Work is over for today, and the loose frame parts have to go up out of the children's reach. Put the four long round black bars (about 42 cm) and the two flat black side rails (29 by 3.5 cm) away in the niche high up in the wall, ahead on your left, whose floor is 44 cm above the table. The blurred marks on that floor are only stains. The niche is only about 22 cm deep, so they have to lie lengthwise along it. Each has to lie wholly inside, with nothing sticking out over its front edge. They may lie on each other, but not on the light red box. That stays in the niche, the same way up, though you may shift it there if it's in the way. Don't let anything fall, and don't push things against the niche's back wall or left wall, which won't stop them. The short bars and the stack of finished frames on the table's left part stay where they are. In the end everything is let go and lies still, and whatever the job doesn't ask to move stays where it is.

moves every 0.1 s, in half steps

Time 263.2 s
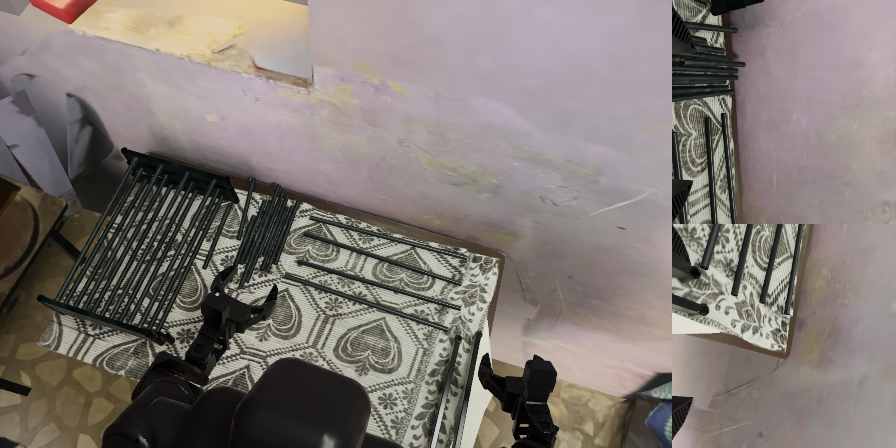C565 R592791314504558581600500495094e553779199 L458788359543524587590501456095e399770226

R498500499498498500500
R496502499497496503500
R491500498493492504500
R488502494489490505500
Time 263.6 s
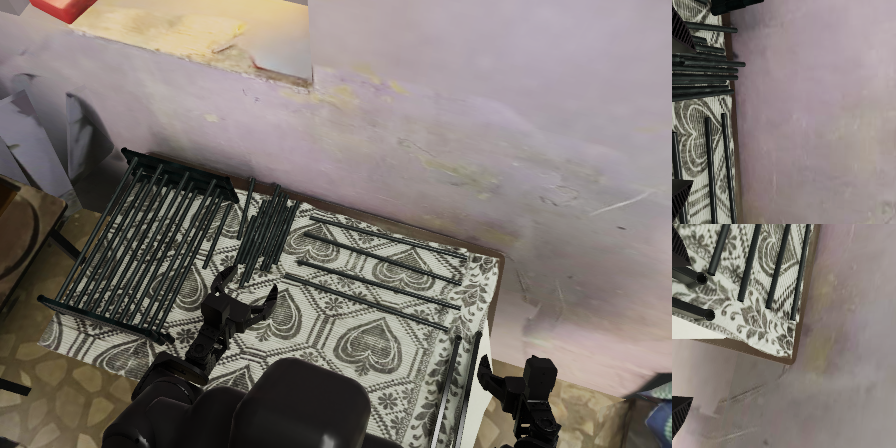C565 R591792313500562578600502498094e558778200 L458788359543524587590501456095e399770226

R484500492485486508500
R479500490482482510500
R478502487478480511500
R474506484474478512500
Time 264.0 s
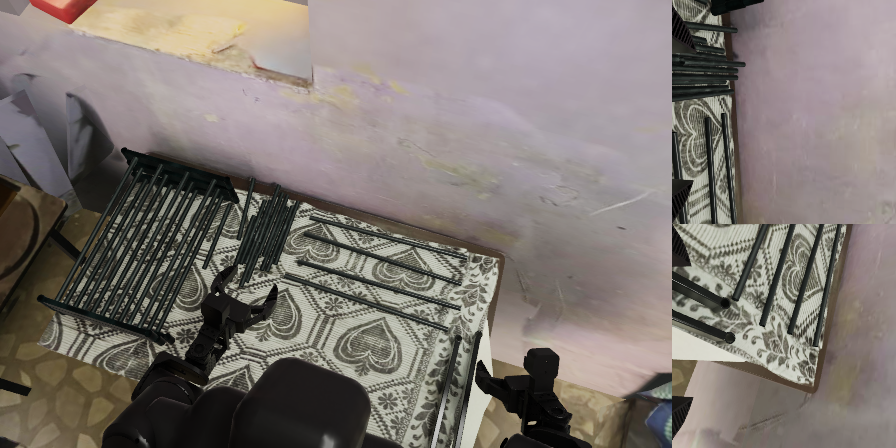C565 R586793310485572568599511511094e572774203 L458788359543524587590501456095e399770226

R467506483470476513500
R473506480468478512500e642384510
R470504470460478513495e651358520
R462502462455474517495e643352540
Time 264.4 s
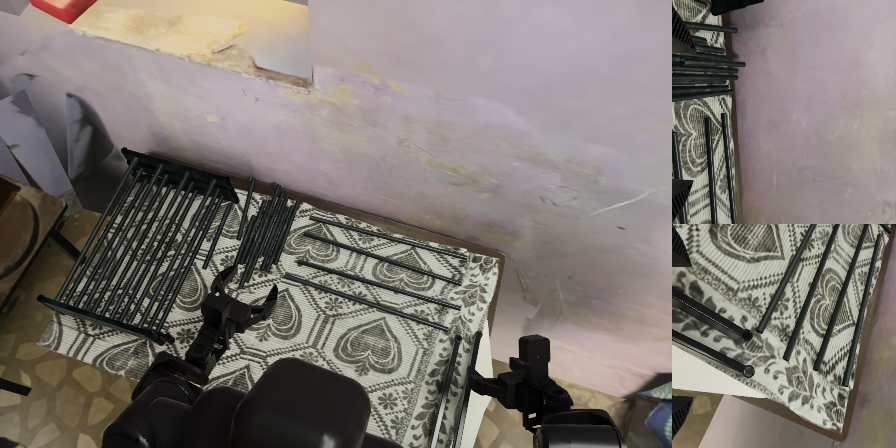C565 R579796307470580552595521522093e590760206 L458788359543524587590501456095e399770226

R454502453448478516491e629350558
R453506447445482513492e607352570
R449512438446496506483e585344556
R452520433450510495486e563326543
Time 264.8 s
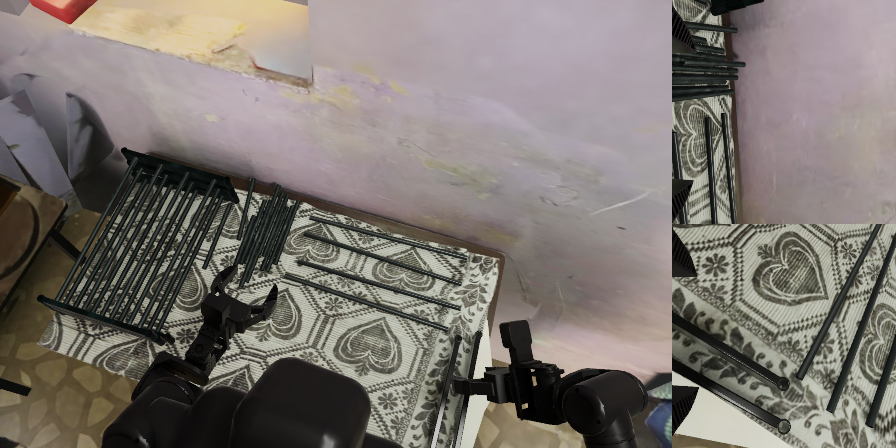C565 R567796299461589524591535522080e607737214 L458788359543524587590501456095e399770226

R460526433461526484479e533380511
R475528436474534477485e502464483
R470520450489532478482
R475514465496532476488
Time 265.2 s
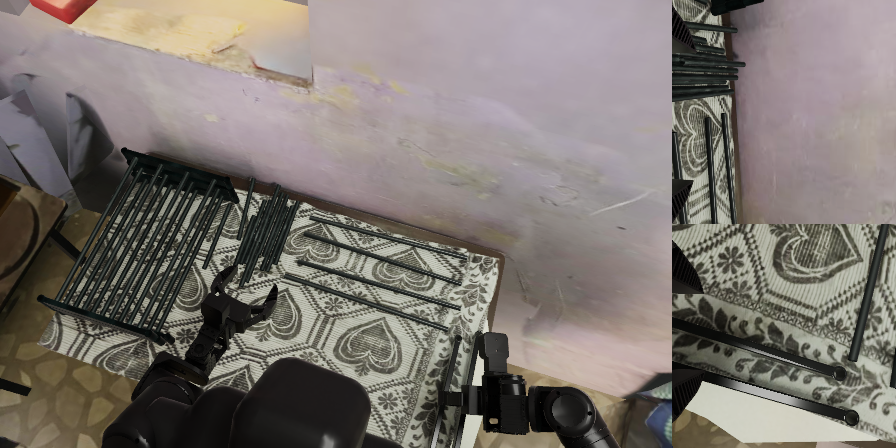C565 R563801289481597518598520495059e609728212 L458788359543524587590501456095e399770226

R476512469499530478484
R476514469499530480488
R479522470500526482486
R479532472498522484491
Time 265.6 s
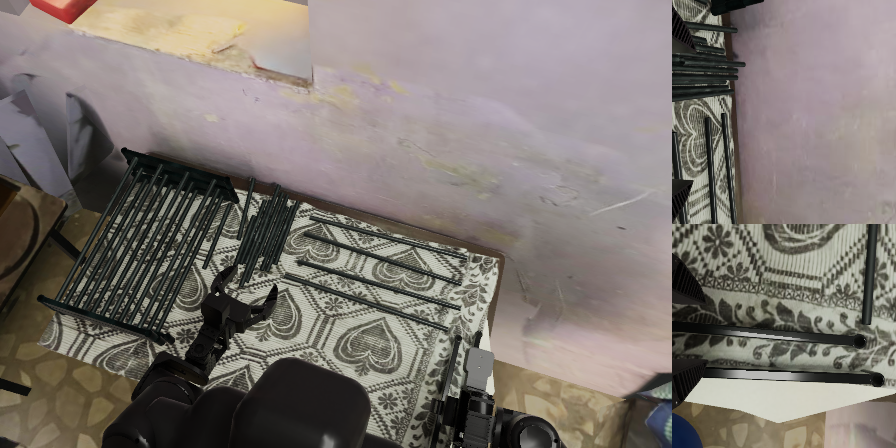C565 R560804285501598521596505474043e606734206 L458788359543524587590501456095e399770226

R483536479498514490492e509486510
R486538483499508494495e512480518
R493530487
R490520492
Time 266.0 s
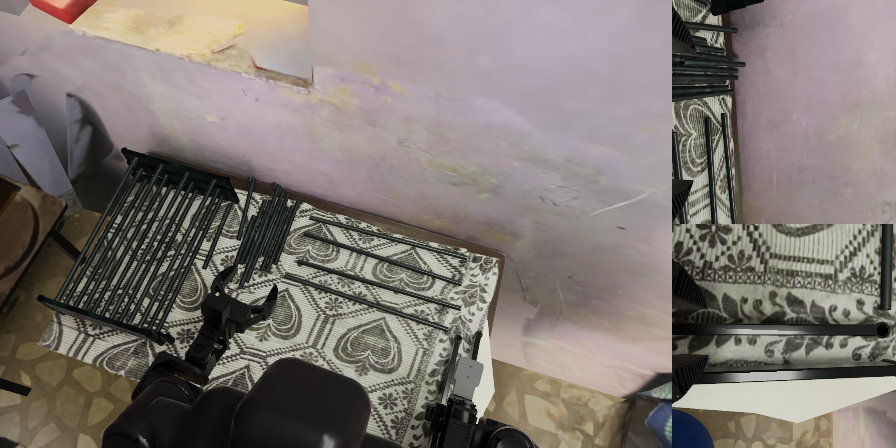C565 R558811282506598520595500468037e607732208 L458788359543524587590501456095e399770226

R498508499
Re504492507
Re504492507
hold
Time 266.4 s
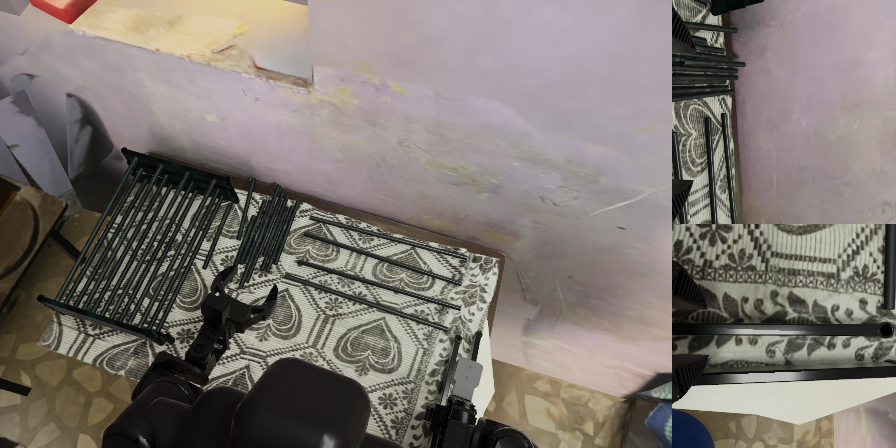C565 R558811282506598519595500468037e607732208 L458788359543524587590501456095e399770226

hold
hold
R498510500 L502498500502502501500
R498520500 L506498501503504505500
R497538497 L512498499506508509500e451490528
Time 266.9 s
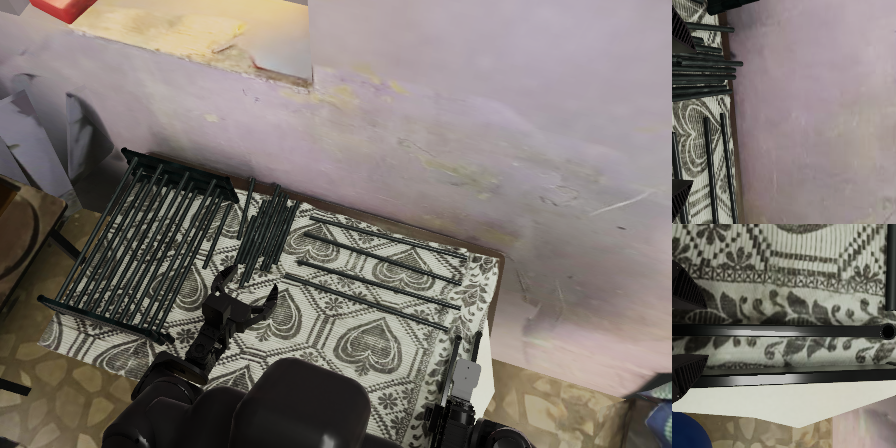C565 R558814282507598520595500468037e607733208 L459787360544523587589504454094e397770228

R495548497 L516494500511510512500e440488535
R495542497 L522494499514514517494
R498528499 L526494498517516521494
R500514498500502500463 L533488499520520524492
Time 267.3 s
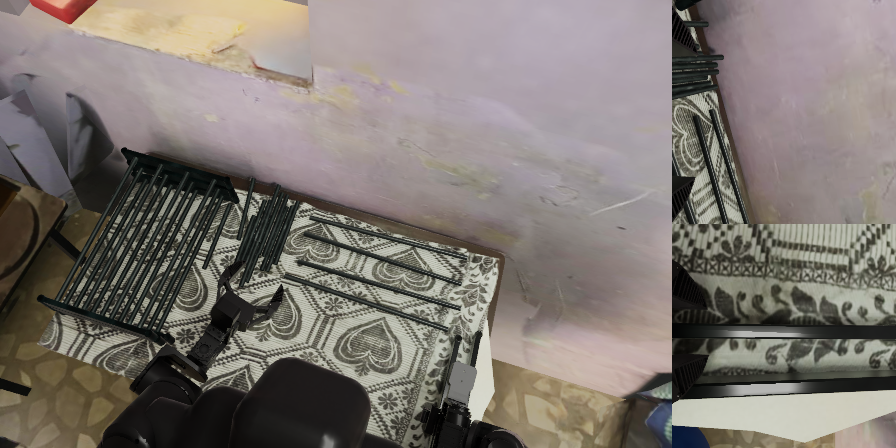C565 R558821282507598520595500468033e604739207 L463786359549520585582521447090e387768235

R498506499500502500463 L535488500523524528494
R497502497498502500473e506492509 L535486500525526527493
R500502498498500500486e509488510 L535488500525524527495
R499492494498500500486 L535488500525524529494
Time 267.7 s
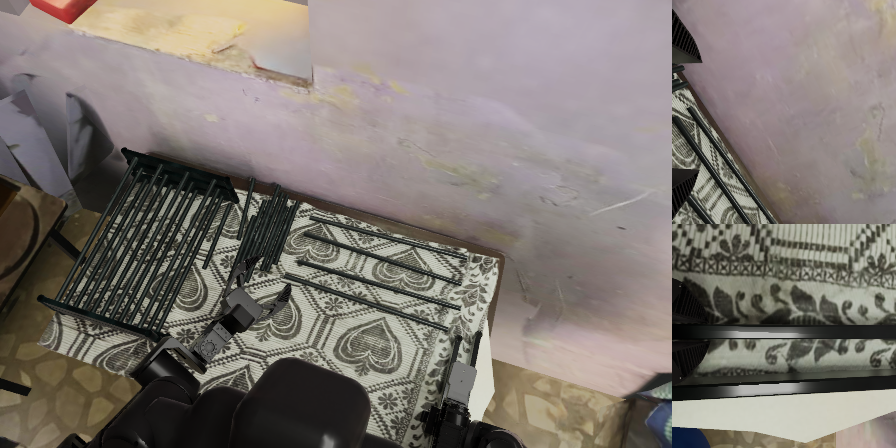C565 R557821282507598520595500467015e605737208 L470783359560516579566547441083e380766244

R496482491500500500486 L535486500525524529500
R493454489 L533486501525524529494
R487432489500498500490 L533486499525526529500
R468418520499490506490 L533488499525526529494
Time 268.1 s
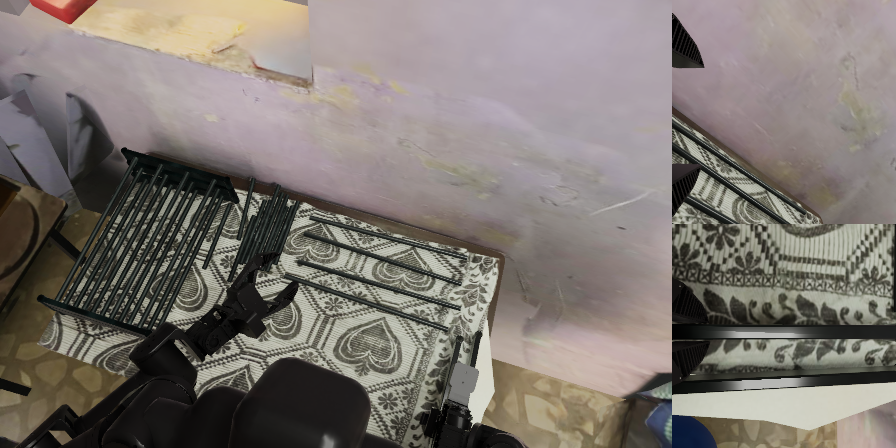C565 R555811280505598519595501468015e608730212 L477780359569517570543569441076e373763256

R446414552500482510490e493564539 L531488501525524529500
R436422593505478513490e472636574 L531488501525524529494
R425432618506474517490e473622623 L533486501527524529495
R419440630506472517490e486564659 L533486501527524529494
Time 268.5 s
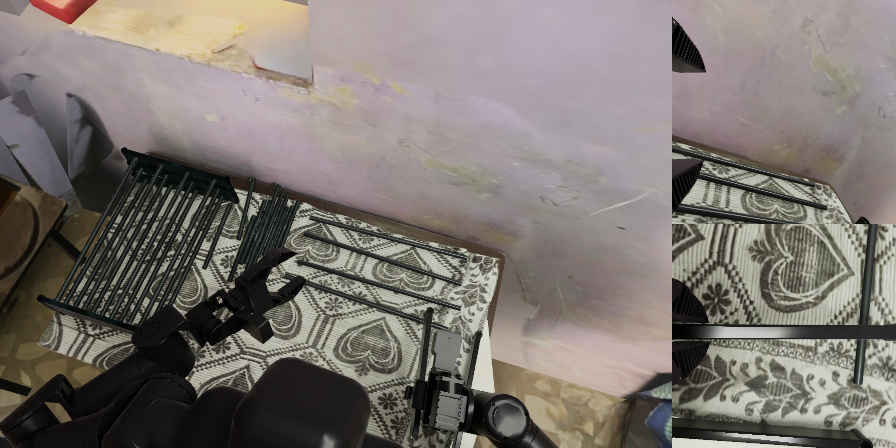C565 R542798295492598519598512482015e605746226 L483778359577520561517585451070e369759268

R423444627504474516490e490518669 L533488499525526529500
R428446622503474514490e483500662 L531486501525524529494
R435448616503476512490 L531486503525524529495
R437454609501478512490 L535486500525524529493
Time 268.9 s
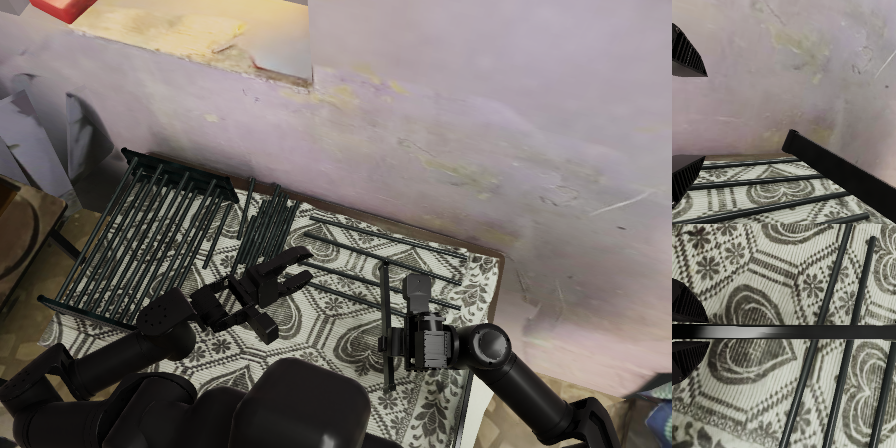C565 R526787318476596518597524501015e600748256 L489776359582527551490594466064e367755280

R435454610501478514490 L533484501527524529495
R438456605501480514490e457452615 L531484501524522525494
R438456603499480515490e456436609 L528486504520520522500
R455464587500484508490 L523490503516514517500
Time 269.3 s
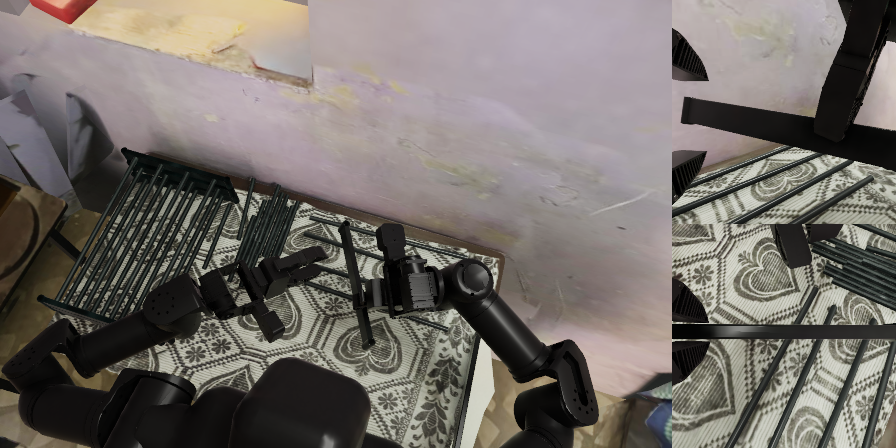C565 R512778338463592514592534517015e590742278 L495773359583534544470594484058e369753290

R462470573499488506490 L517490502513510513500
R476482549499494504490e477452544 L512494499509508510500
R487488532499496502490e494450528 L509494502508506506500
R504498518 L504498501503504503500
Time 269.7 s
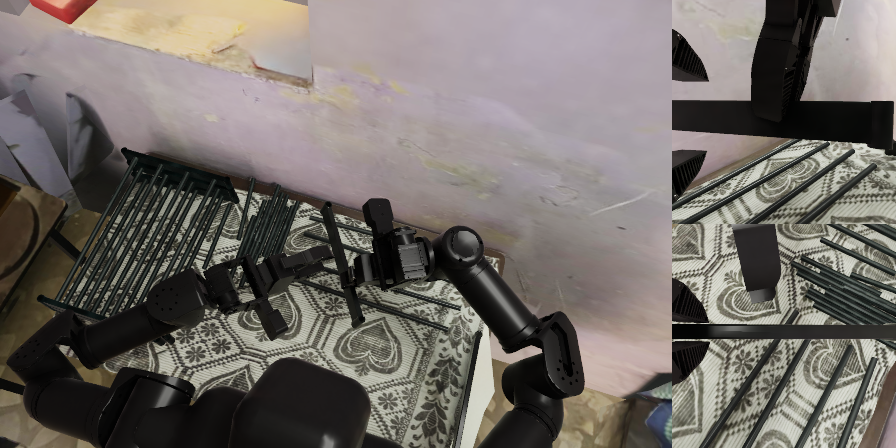C565 R506774347459591511590538523015e585735288 L497772359583537542464593491058e370753294

R504500507
R504502501
R504502501
R504502501
R504502501
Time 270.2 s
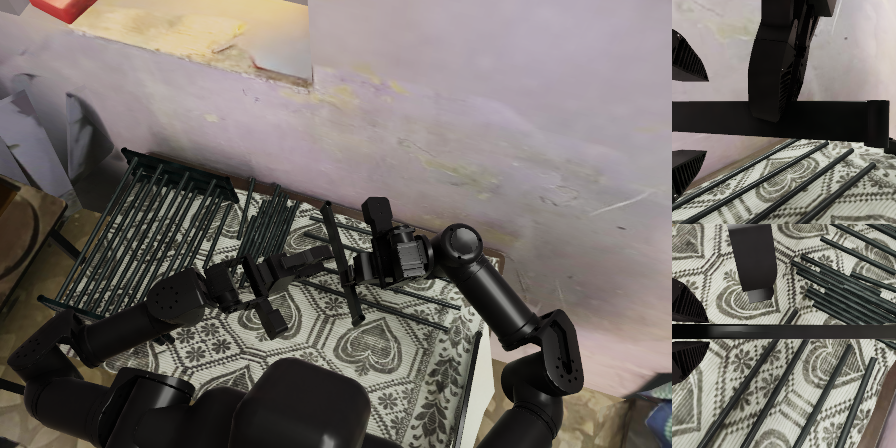C565 R506774347459591511590537523015e584734288 L497772359583537541463593491058e370753294

R504500501
hold
hold
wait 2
L507504504
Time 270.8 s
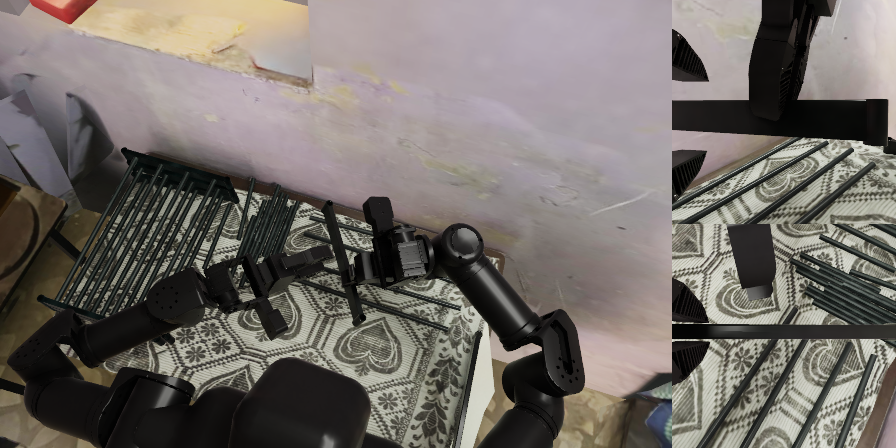C565 R507774347460591511590537522015e584734288 L498772360583537541463593491058e371754294

L514508507
L526512513
L535516517
L530512515500498498460
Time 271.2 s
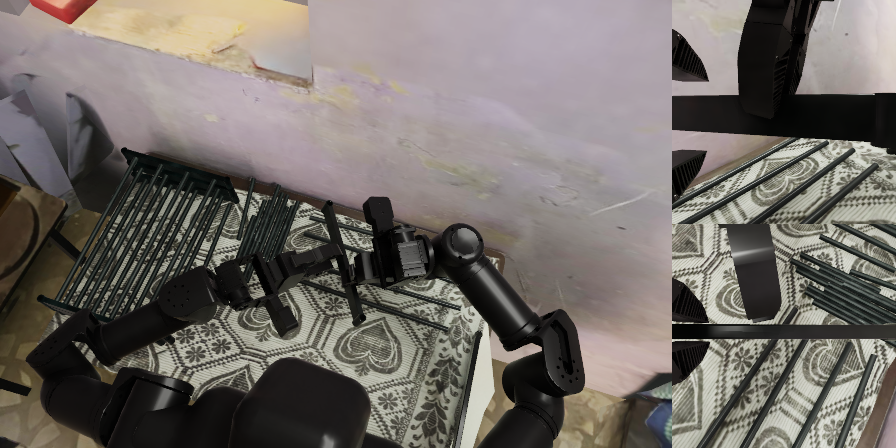C565 R507774347460591511590537522015e584734288 L503775362583537541463593490053e375759296

L521506511500498498460
L508502508502498500460
L501500506502500500466
R496500499 L499500504500500500466
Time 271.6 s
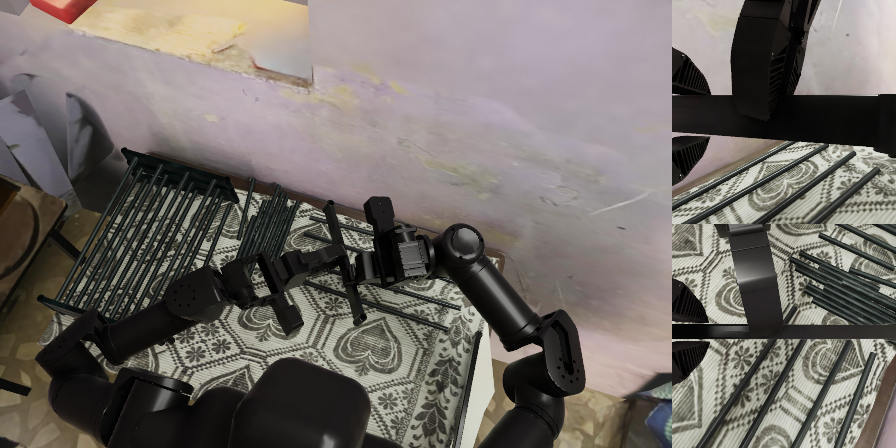C565 R507775347460591511590537522015e585734288 L505776363583537541464593491035e378761297

R496500499 L499500504500500500466
R496500499
R496500499
hold
R498498499
R498498499500500502518
R497496497500500502518
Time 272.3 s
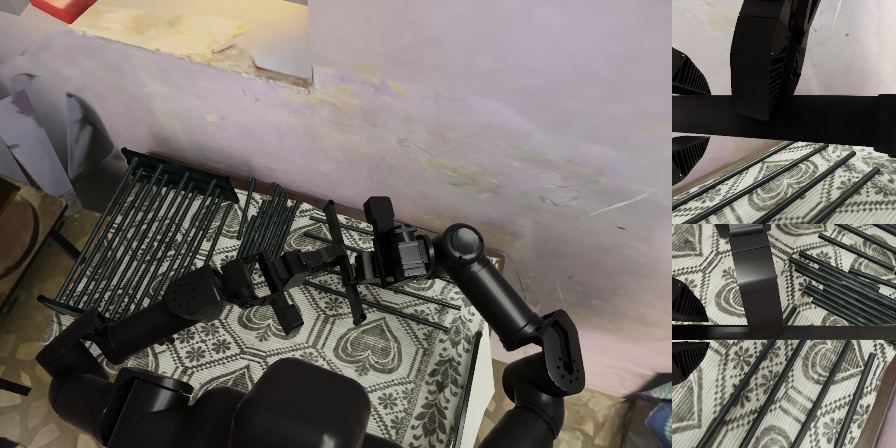C565 R507774347460591511590537522021e585733288 L505776363583537541464593490035e378761297

R501490498500500502516e514472499
R513484501500502500506e518460498
R528468498 L493490506500496500490
R535458492501502496500 L486484511500494500490
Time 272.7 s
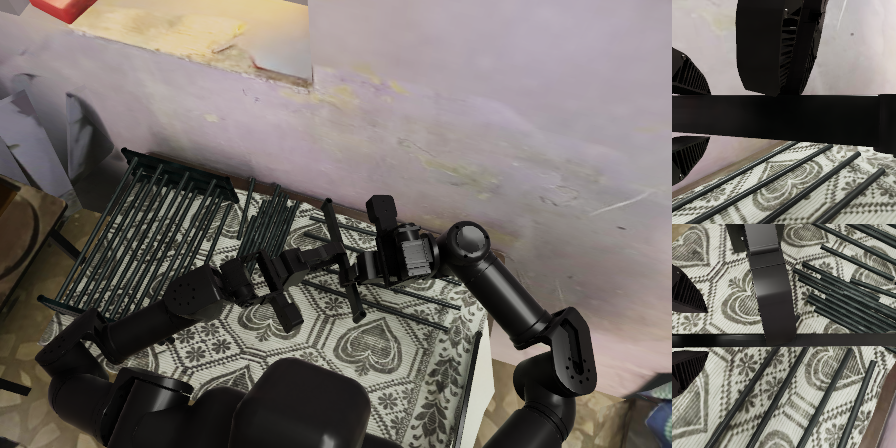C565 R508769345458590510589539522031e589727286 L504775364582537543464593490035e377761297

R559476472502510491500 L471464525500488500490
R574498448501516487500e568464433 L457452537500484502490
R582528429501518485500e574472413 L442428552500478502490
R578542422500518484500 L431416563500472500490
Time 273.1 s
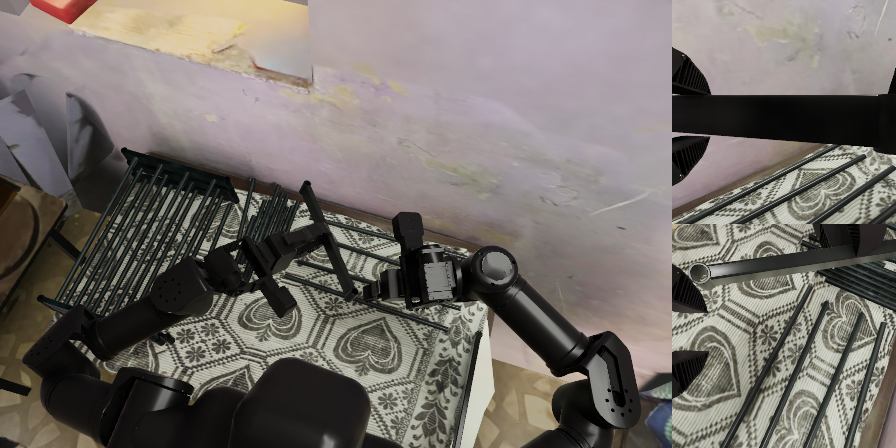C565 R522770335466593515594532513031e600722273 L493765374575539554465592483035e375757297

R577556416498518484500 L424406569502468500490
R579556418498518484500 L424408569500468500490
R579554418498520484500 L424402569502470500490
R579554418500520484500 L422400572502470501490
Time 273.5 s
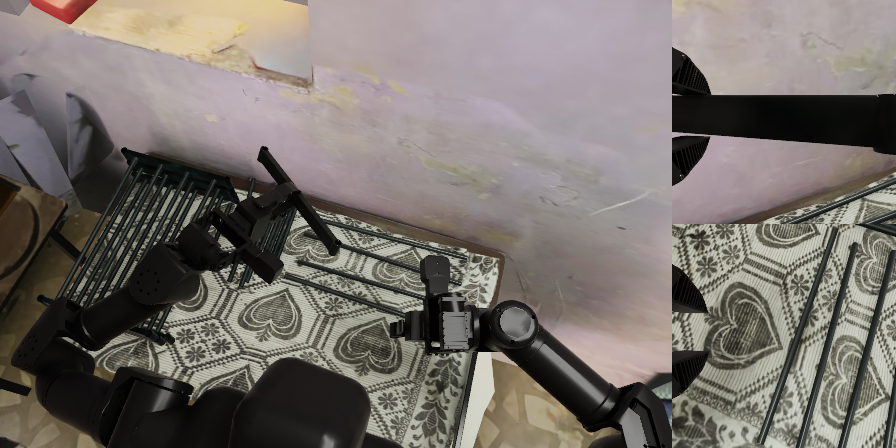C565 R537780318478596518597522500031e610723253 L477747388560540569468591475035e373752301

R579554416500520484500 L422400572502468501490
R575554415499520486500 L423400575502466500490
R575552415499520486500 L421400576502468500490
R575552415496520484500 L421402574502468501490
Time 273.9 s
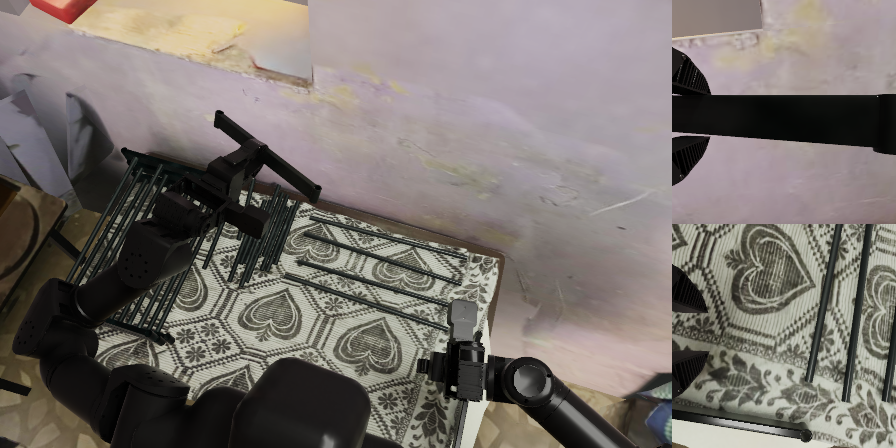C565 R552791302491597521598512487031e613719230 L461729403542541581474591467035e376746310

R575552415496520484505 L422404578502468501490
R575554415499520486505 L428406578500468502490
R568558422499518488500 L436414587498470500490
R557564429497516488500 L446420595498474500490
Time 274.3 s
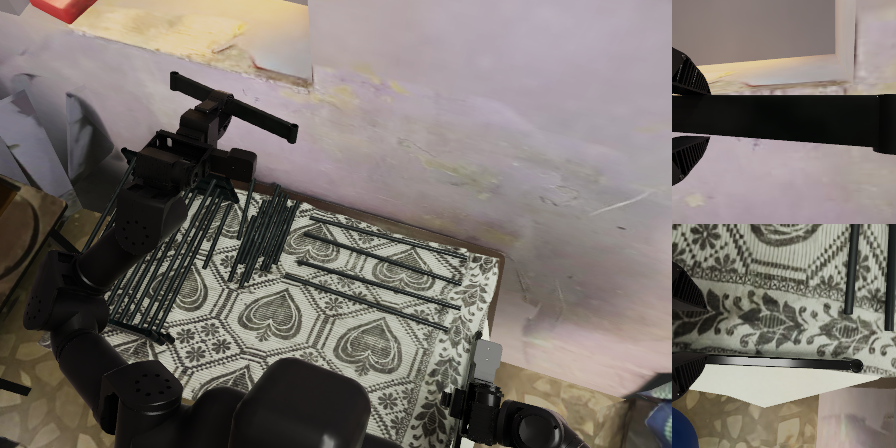C565 R566802287503598521597503474035e611713212 L446712420522543588481590461035e383738321

R538564450496512493500 L461438604495478503490
R523562468497506497500 L472448609493482504490
R515546486 L491466611491486504490
R508530492 L500476613491488504490
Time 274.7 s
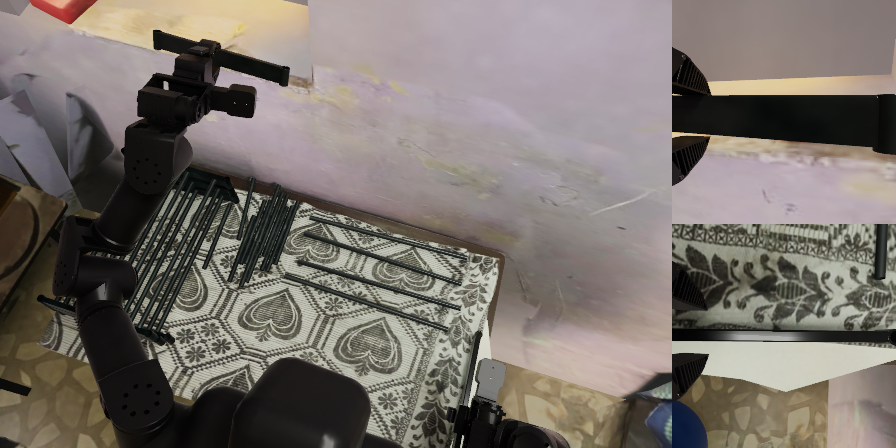C565 R569812282505598520596501471035e610713209 L441704443510548587484587454035e397728334

R506514499 L513490610489494505490
R508506498 L516498605489496505490
R508502500 L518514584490498502490
R508502500 L517528564492498502490
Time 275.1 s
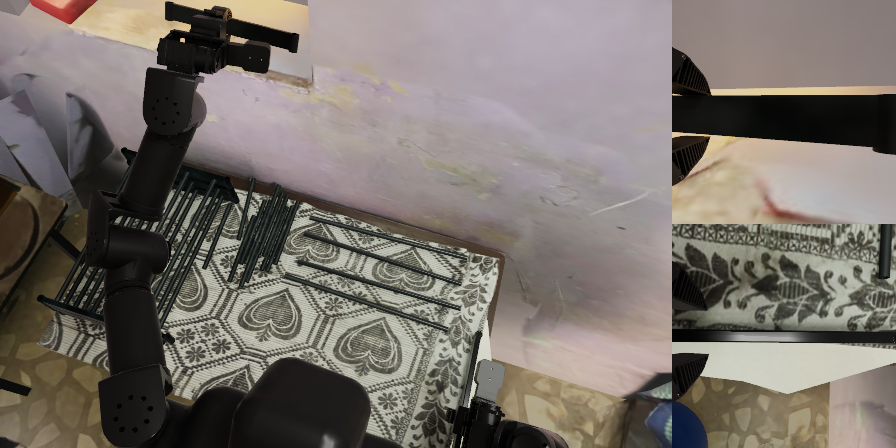C565 R569813281505598520596501471035e610713210 L445705462507554584483584448035e413717341

R508502500 L509530537496500501514
R508502500 L506528515498500500508
R506500501 L501516504500500500506
R504500499 L502510501
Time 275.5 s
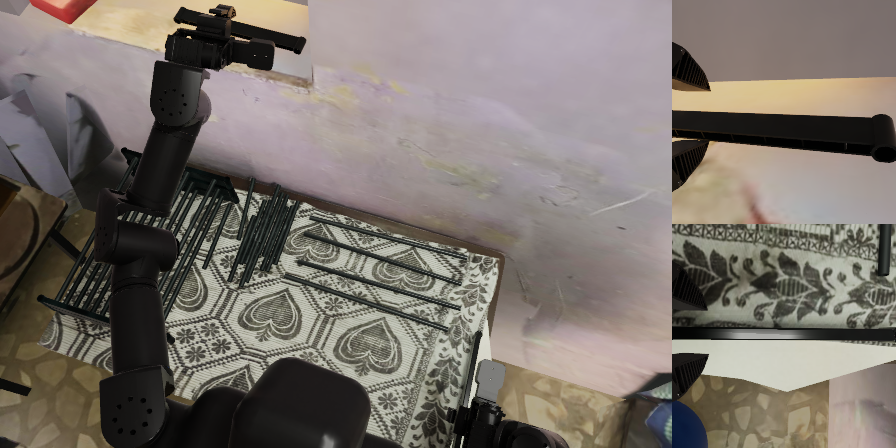C565 R570813281506598520596500471035e610713210 L445709466507555583483583447042e416716342

hold
hold
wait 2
R500508500 L500498492
R500516500 L498496484
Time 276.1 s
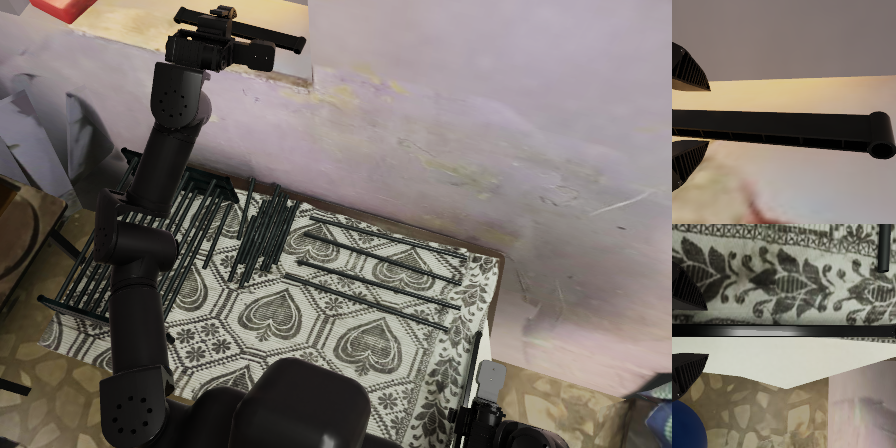C565 R571814281507598520596500470035e610714210 L446709465507555583482583447042e415717342

R498528500 L490490465
R496538501 L486486450
R496532499 L493488426
R495524497 L501496407500504500500
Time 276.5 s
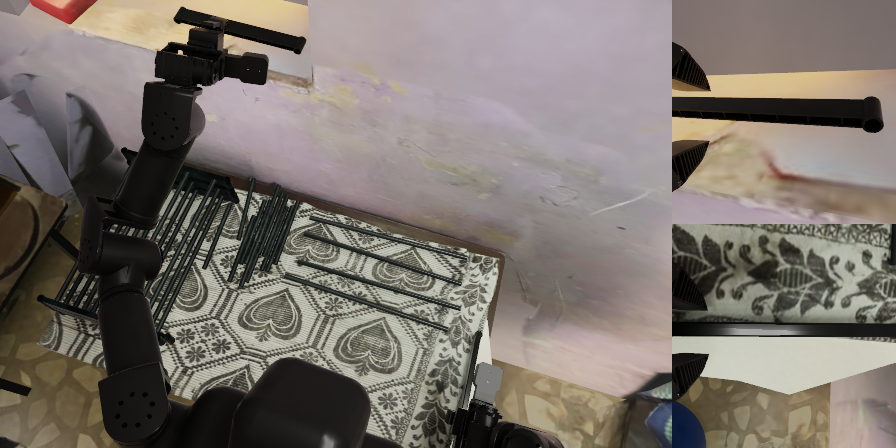C565 R571820281507598520596500470035e611716212 L443707452507555583483583446042e406722339

R496512501500502502465 L506502392
R496504499499502502465 L506504384498506500500
R496500501500500500474 L516514383500510502500
R497500503500498500486 L523522386502512500500
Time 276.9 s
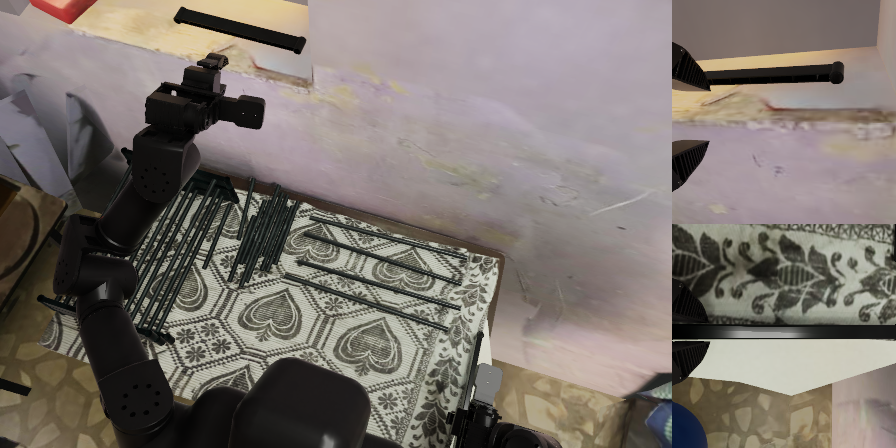C565 R571821281506598520595500469015e611716212 L445709429511556582480582447042e394730332

R496490499500498500486 L534542391501518498500
R495478495500500500486 L541550396503522497500
R492448492500500500490 L548562407503526497500e442530446
R486424493500498502490 L556570415503528497500e446528443
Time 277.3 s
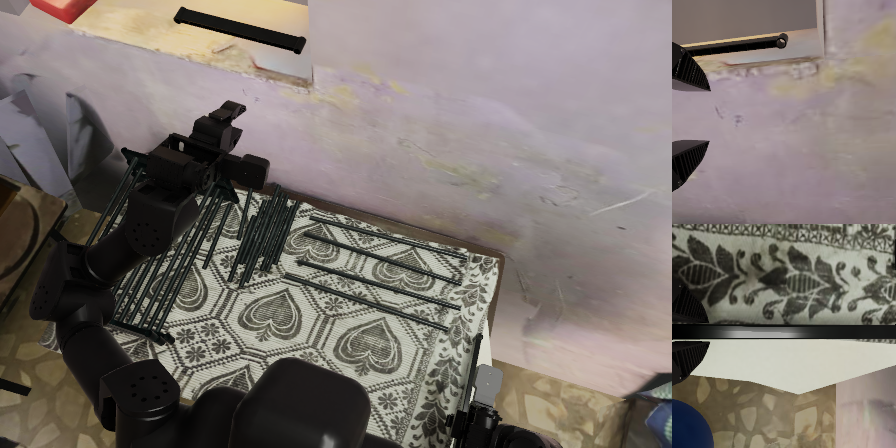C565 R569815279505598518595501470015e611714211 L454718410526553581474585453042e383738322

R460414530503490505490 L556576421503528497505
R436414562504484509490 L560580424503532495505
R419428591505478513490 L558582425503532495505
R415442604505476513490 L556584425503530497500
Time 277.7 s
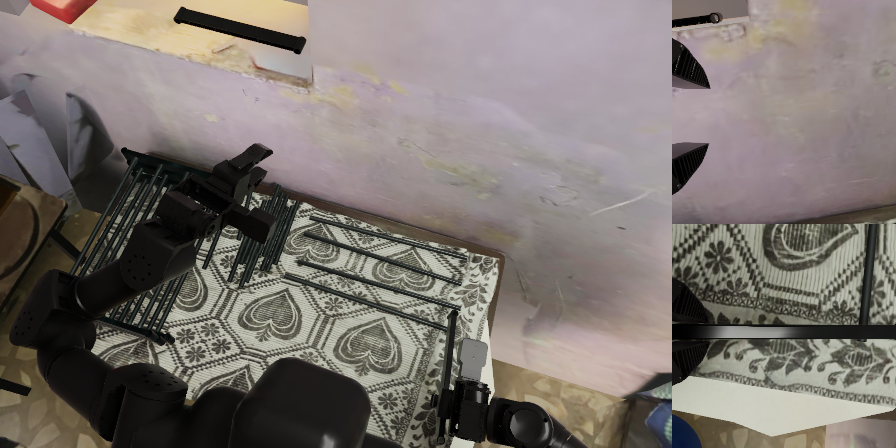C565 R555800290495598518598509481015e612717221 L467733395545548575468588464046e374743310

R415448610506476515490 L558584423503532497500
R417450610506478515490 L558584423501532496500
R418450607503478514490e479554630 L556584425501532496500
R416450606503478514490e467548631 L558582425503532495500
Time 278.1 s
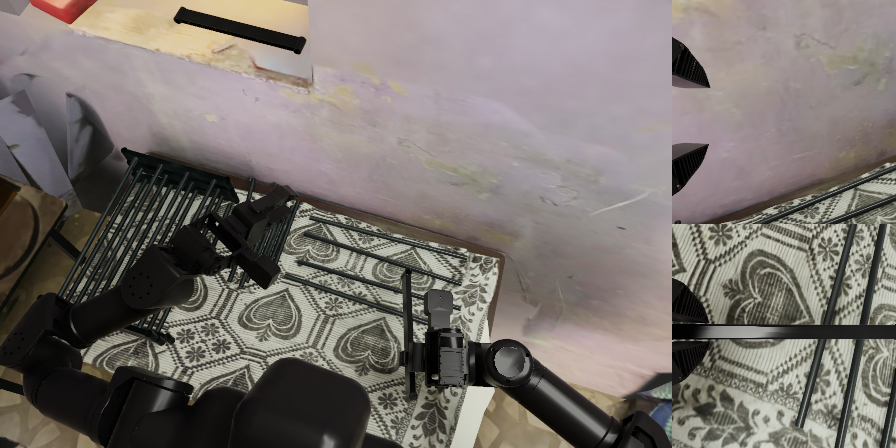C565 R537790311481597518598520498015e610727247 L479748380564543564465590475047e369747299

R412450607502480518490 L558582425503530497505
R416450606502480516490 L558582425501530498505
R418450605503480514490 L557580427501530496506
R417450604503480514490 L549576435501526496500
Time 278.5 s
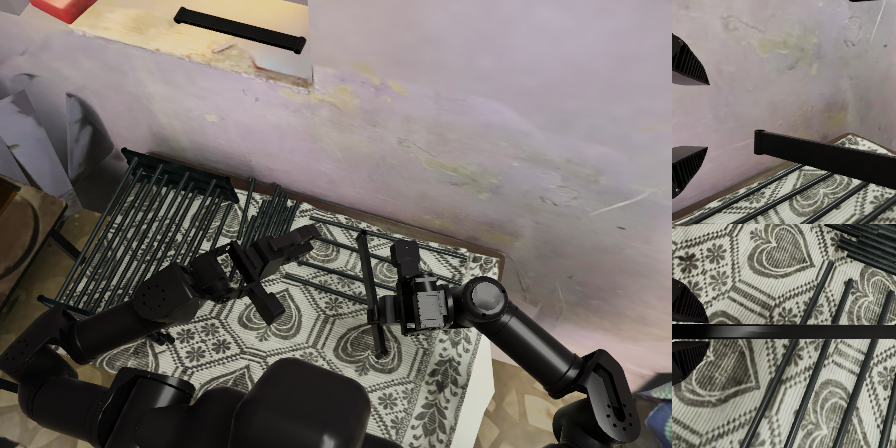C565 R519781331468594514594530513015e600730271 L491763365577538550463592486052e368750294

R428458587501484514490 L539564448500520498500
R441466571501486512490 L533552457500516498500
R462478548500492508490 L523534474502512500500
R474484531501496504490 L515522484500508500500
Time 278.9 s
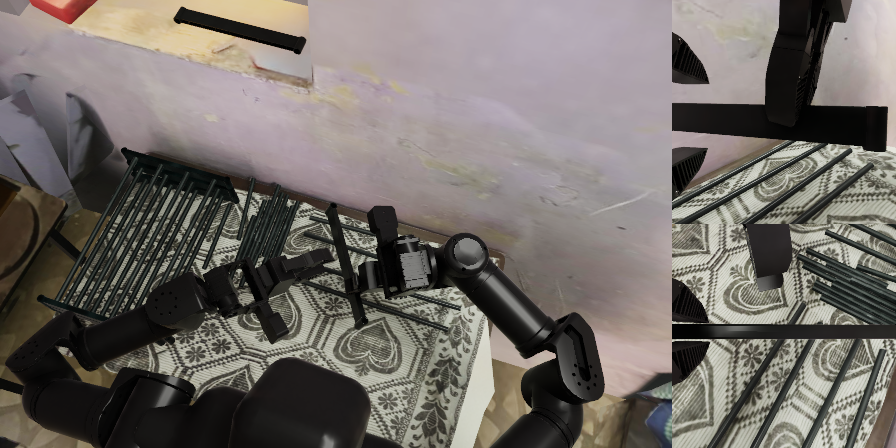C565 R509775344460591512591537521015e590729285 L497772357583537542463593491053e370753293

R489492513 L507508494
R493494504
hold
R496498501
R496498499
R496498499
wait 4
L507502504
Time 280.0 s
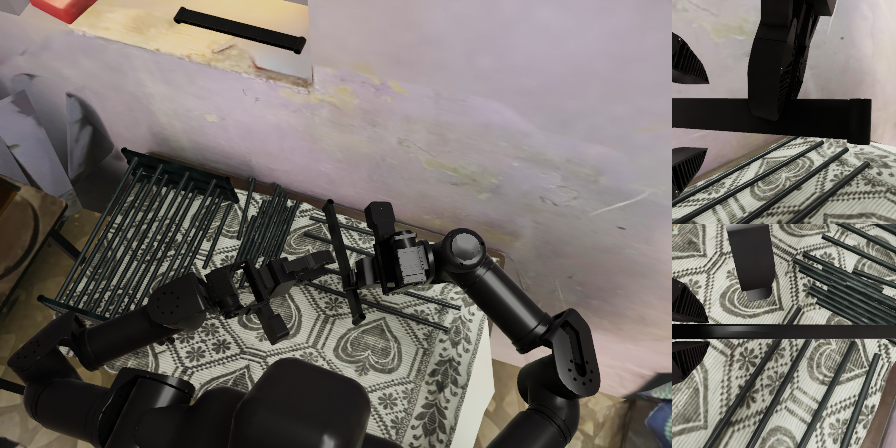C565 R507774345460591512590537522015e589728286 L498772357583537541463593491053e371754293

L514506507
L526512513
L537516518
L532512515501502498460
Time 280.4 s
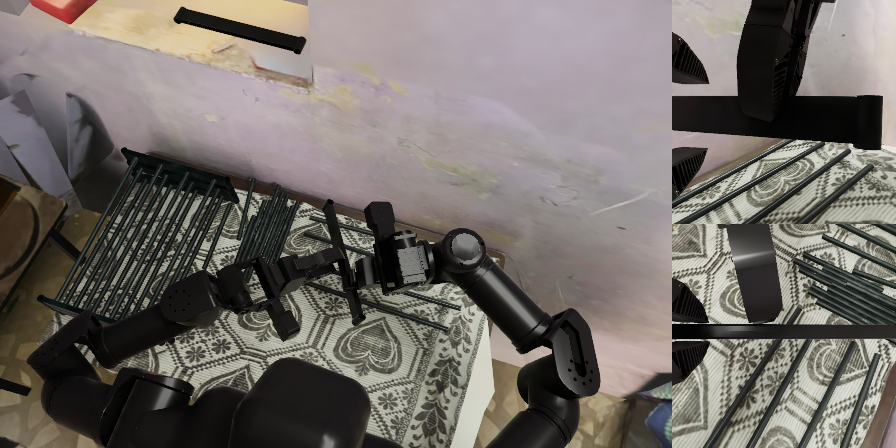C565 R507774345460591512590537522015e589728286 L504775360584537541464593491049e376760295

L523508511501502498460
L510504506500500500460
L504500501500498500466
R495498497 L500500500500500500465
